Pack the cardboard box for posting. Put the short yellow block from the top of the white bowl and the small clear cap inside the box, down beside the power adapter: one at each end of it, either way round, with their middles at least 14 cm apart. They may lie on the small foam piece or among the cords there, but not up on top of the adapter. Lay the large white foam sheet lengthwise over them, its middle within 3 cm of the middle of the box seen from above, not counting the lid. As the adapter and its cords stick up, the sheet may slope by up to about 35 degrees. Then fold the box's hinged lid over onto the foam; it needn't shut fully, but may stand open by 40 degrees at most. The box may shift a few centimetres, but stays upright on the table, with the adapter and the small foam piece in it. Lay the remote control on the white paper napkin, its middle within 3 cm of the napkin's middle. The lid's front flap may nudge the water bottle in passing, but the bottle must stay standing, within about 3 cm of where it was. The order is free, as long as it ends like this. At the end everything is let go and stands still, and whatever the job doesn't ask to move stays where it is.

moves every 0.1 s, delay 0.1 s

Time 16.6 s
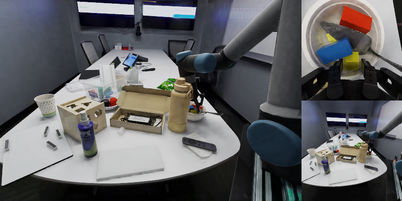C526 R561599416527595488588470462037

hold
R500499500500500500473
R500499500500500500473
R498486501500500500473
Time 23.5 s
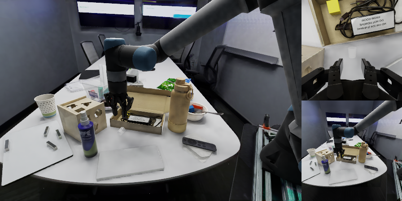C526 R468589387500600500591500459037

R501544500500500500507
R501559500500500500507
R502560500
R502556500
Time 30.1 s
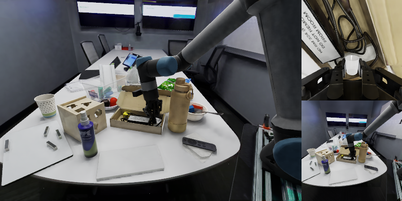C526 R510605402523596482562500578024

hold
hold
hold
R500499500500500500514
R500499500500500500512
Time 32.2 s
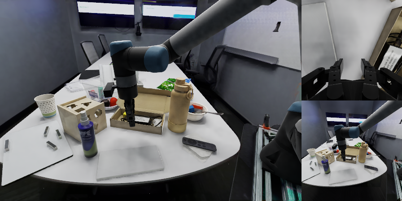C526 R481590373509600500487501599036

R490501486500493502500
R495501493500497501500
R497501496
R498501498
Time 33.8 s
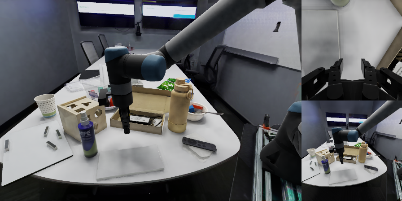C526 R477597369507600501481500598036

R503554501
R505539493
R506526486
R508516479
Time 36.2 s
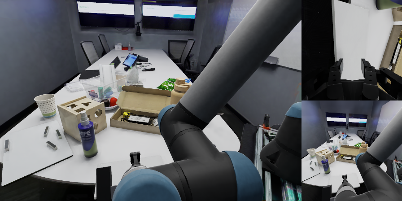C526 R492601316489566574486425565036

R505530481532497510500
R500528500521498507500
R497526515513498504500
R495522525507499502500
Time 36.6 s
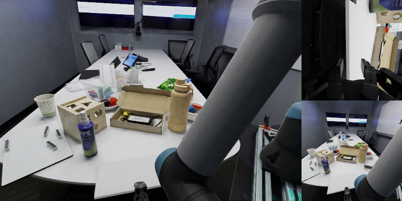C526 R493608313483545588491411544036

R494519530503499501500
R496514525
R498509519
R500505512
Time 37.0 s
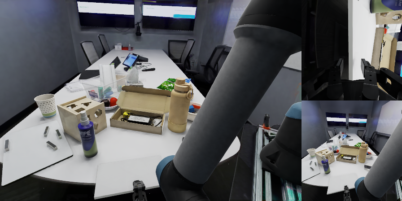C526 R491612318482543589492410542036

R501503508
R502502505
R502501504
R502501503
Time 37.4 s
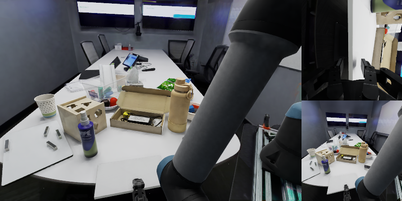C526 R491613320482543589492410542036

R502501502
hold
hold
hold
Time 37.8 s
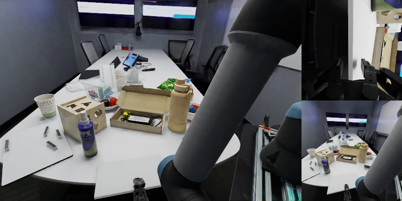C526 R491613320482542589492409542036

hold
hold
R499499499500500500464
R499499499500500500464
R499499499500500500464
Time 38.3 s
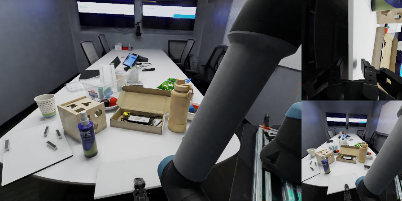C526 R492613320482542589491409542036

hold
R499499499500500501478
R499499499500500501490
R499499499500500501490
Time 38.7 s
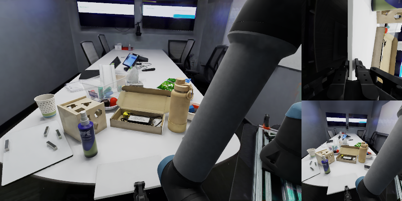C526 R492613320482542589491409541010

R499499499500500500490
hold
hold
hold
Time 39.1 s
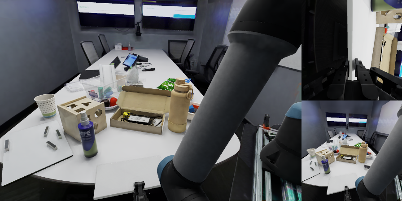C526 R491613320482542589492409541010

hold
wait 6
R501488500
R501476500
R501461500500501500490
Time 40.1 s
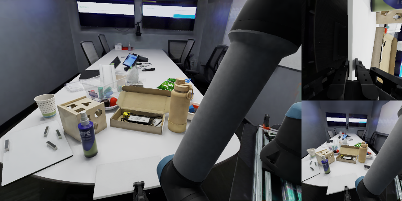C526 R491611320482542589492409542009

R501450501500502500490
R501435507501505500492
R502423513502508500493
R501425537503512500500
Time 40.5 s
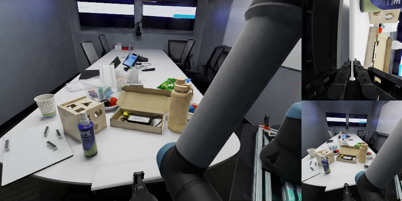C526 R491596321485542590493409541004

R500430559503514500500
R499448581503514501500
R498465596503514501496
R498478606503514500496
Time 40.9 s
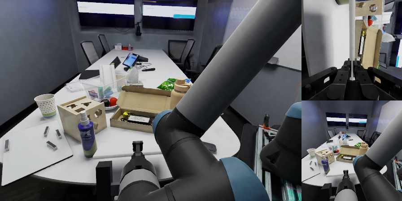C526 R491583334494540591497409540004

R498487612504514500496
R499491614504513500496
R500494615504513500496
R500497615503513500496
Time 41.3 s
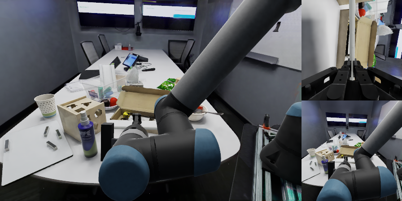C526 R490580360504538592502408538004

R501499615503513499496
R498513604503513499496
R494525592503513499496
R493533567503511499496
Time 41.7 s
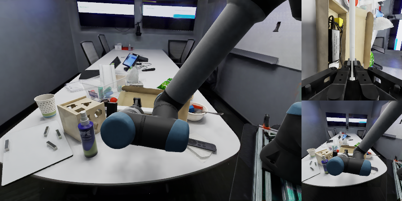C526 R490581386514536592506407536004

R492538545503509499496
R495535526502506499496
R497532514502504499496
R499523508
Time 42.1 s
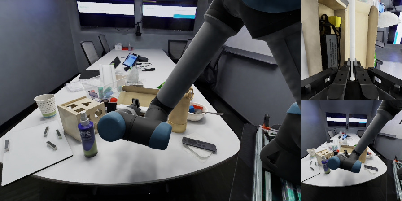C526 R488589396520535592507406534004

R500516505
R501510504
R501506503
R501504503
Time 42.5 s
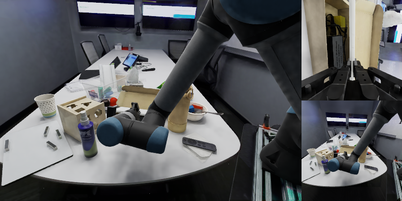C526 R488592397521534592507406534004

R501502503
R501502502
R501501502
hold
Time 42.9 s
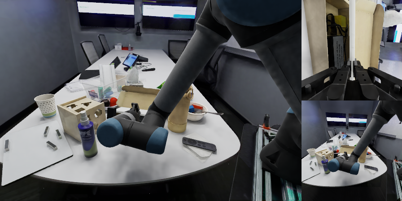C526 R488593397521534592507406533004

hold
hold
hold
hold
R500499499499500501526
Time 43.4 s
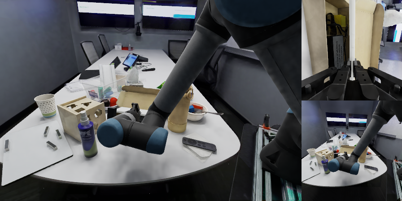C526 R488593398522534592507406533004

R500499499499500501526
R500499499499500500526
R500499499500500500526
R499496488500500500514
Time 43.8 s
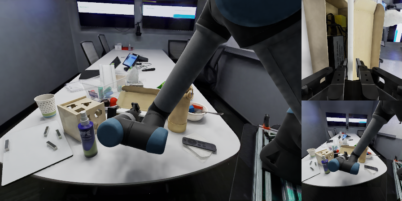C526 R488593397522534591508406533030

R498494478
R499483474496500501500
R501473473491500502500
R505454486481500504500
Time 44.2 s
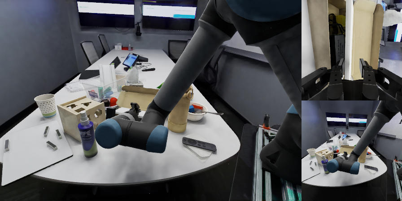C526 R488591393522536591508407535030

R509440498472500506500
R509437521465500508500
R508439540459499509500
R505449562457499510500
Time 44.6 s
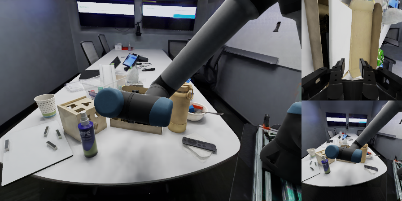C526 R490578394520558579513418556030

R502458578455499510500
R502467590455499511500
R504473597454499511500
R508479602454499511500
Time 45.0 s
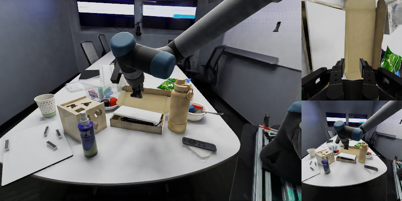C526 R491569413514584552519446582030

R512483604454499511500
R514491595457500511500
R515499585460500510500
R513512566470500508500
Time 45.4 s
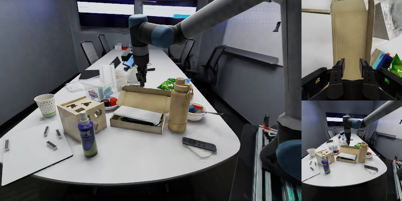C526 R494565436505598517522482596030

R510524549480500506500
R507535532488500503500
R504544519494500502500
R502545511
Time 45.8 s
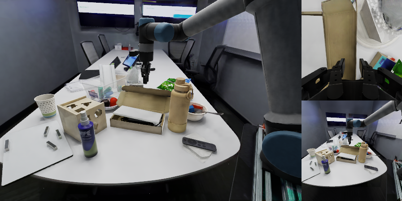C526 R496571447500600501523499597030

R501544506
R501535503
R501525501
R501517500
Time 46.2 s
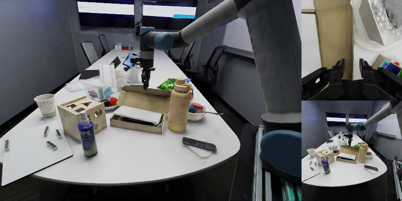C526 R496579449499600500523500597030

R501511500
R501508500
R501506500
R501504500
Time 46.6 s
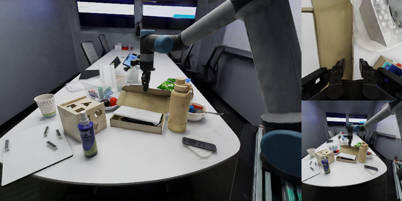C526 R496582449499600500523500597030

hold
hold
hold
hold
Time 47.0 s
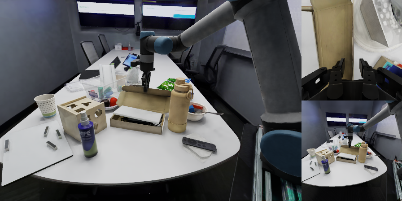C526 R497582449500600500523501597030

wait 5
R500498500
R500498500500500500470
R499498500500500500470
R499498500500500500470
R499498501
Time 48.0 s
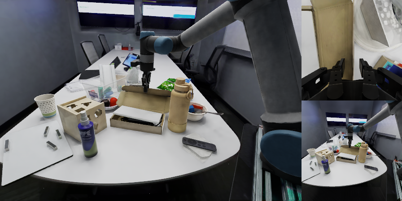C526 R497582448500600499523501597016

R499498501501500500484
R499498501501500500492
R499499501501500500492
R499499500500500500492
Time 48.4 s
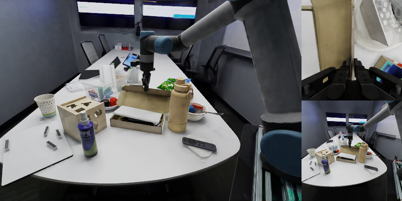C526 R497582449500600500523500597008

hold
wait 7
R498489491
R497477483
R493467471501500500492
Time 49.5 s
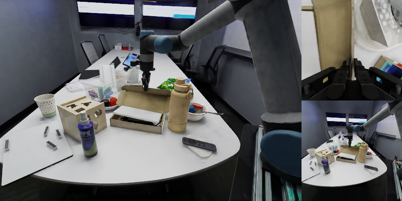C526 R496581448500600499523501597008

R491460461503500500492
R488461452508500498492
R487465446512500497492
R485472440516500496492
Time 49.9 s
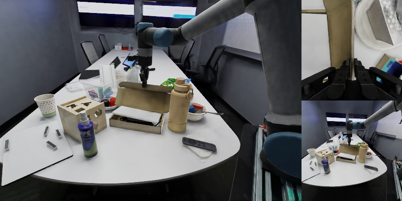C526 R493571438501600503523497597008

R484479437519500496492
R484487435520500496492
R485494433521500496492
R486503433522500495492
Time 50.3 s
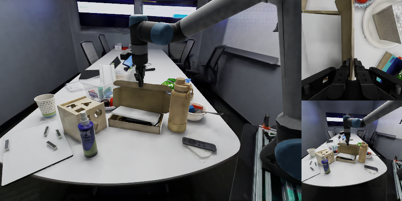C526 R489566423504598518522481596008

R487511433522500495492
R488520435522500495492
R489527437522500495492
R490535441522500496492
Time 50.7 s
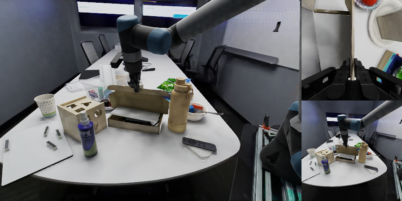C526 R485569408508593536521463591008

R491542445522500496492
R493544454520500496492
R494544461518500496492
R497533473513500497492
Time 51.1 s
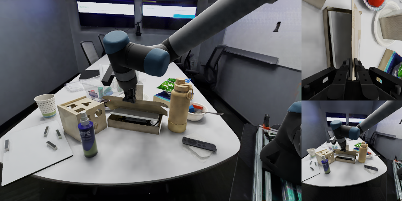C526 R482578395511585551519448583008

R499524483508500498492
R501515491505500498492
R502510496
R502507498
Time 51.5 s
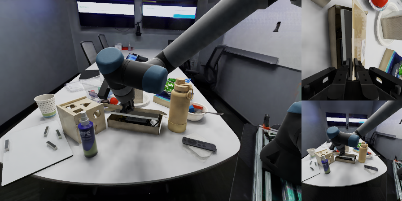C526 R481582391512581557519442579008

R502505499
R502504500
R502503500
R502502501
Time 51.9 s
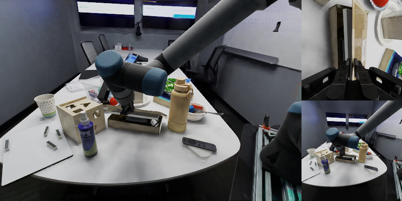C526 R481583391513581558518441579008

hold
hold
hold
hold
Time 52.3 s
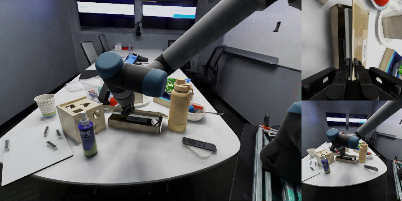C526 R481584391514581558518441579008

R500499501499500501532
R500499501499500501532
R500499500500500501532
R499498500500500500532
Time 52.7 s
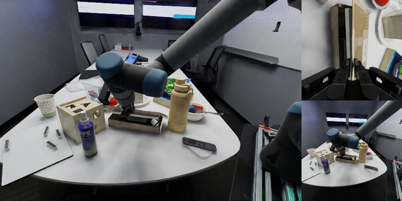C526 R481584391513581557518441579018

R499497500500500500521
R499497500500500500507
R499497500
R499498500
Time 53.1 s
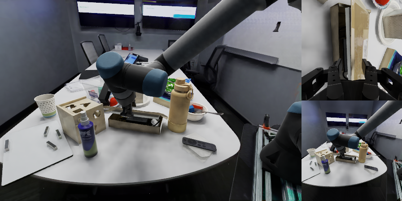C526 R482584391514581557518441579040

R499498500
hold
hold
hold
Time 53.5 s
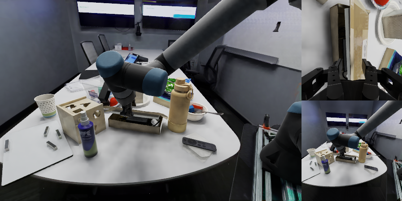C526 R481583391513581557518441579040

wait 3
R498488491
R496476483
R498455478
R501436475
R504434479
R506437484
